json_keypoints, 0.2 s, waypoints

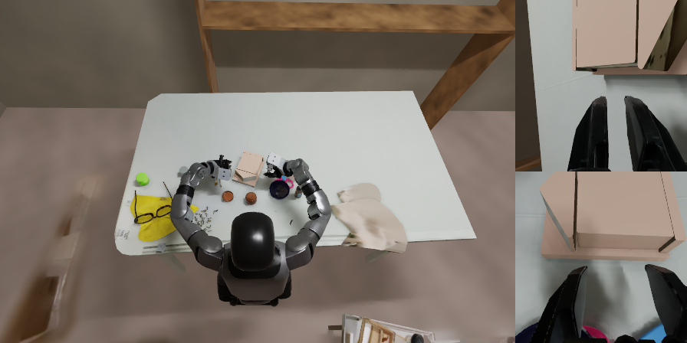R 393 -59 62, 33 66 -67, 93 -34 13, 44. L 418 103 65, 52 -64 -56, -59 20 -78, 13. Camera -199 9 1042, 51 -2 -86, -1 -100 2
{"right": {"points": [352.8, -138.4, 143.1, 363.0, -48.2, 58.3, 422.7, -69.9, 66.6]}, "left": {"points": [356.0, 180.5, 131.9, 408.6, 106.4, 51.8, 428.0, 99.8, 77.3]}}

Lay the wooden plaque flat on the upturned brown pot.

{"right": {"points": [355.1, -133.1, 138.1, 366.0, -43.1, 53.3, 425.3, -64.8, 61.7]}, "left": {"points": [361.6, 174.5, 126.0, 414.5, 99.2, 47.3, 433.1, 92.6, 72.8]}}
